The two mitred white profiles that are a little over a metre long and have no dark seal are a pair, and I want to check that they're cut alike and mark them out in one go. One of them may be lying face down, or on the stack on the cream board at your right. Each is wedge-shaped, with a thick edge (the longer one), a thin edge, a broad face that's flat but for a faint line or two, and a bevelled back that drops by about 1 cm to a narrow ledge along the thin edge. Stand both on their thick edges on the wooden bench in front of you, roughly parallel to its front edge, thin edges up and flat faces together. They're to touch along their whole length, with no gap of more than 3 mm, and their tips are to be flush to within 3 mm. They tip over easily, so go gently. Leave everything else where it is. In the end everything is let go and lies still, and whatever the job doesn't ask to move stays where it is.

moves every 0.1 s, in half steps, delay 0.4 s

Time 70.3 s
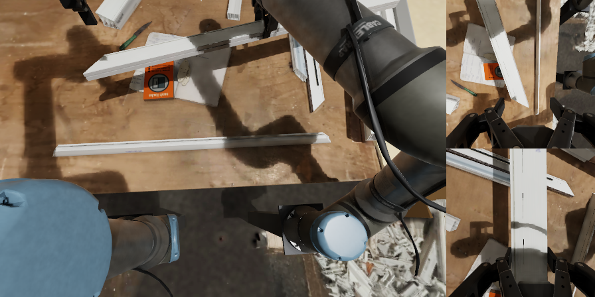C573 R527630384512599496530493405064 L436584346502599486507486401087

R419510429501518496490
R434510436501516498490
R449508447501512498490
R462504461501510498490
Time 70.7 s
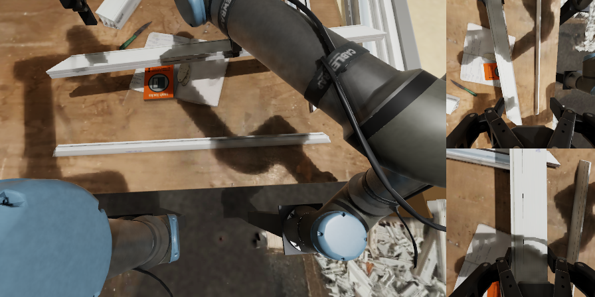C573 R509633371513599495517493402064 L436584346502599486507486401087

R476500476
R491498489
R497498497
hold
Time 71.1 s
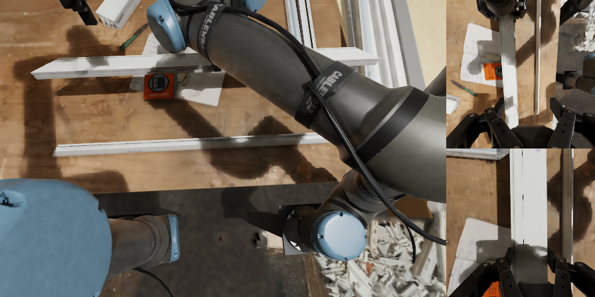C573 R496636359515599494507493401064 L436584346502599486507486401087

hold
hold
hold
R499496502516500503490
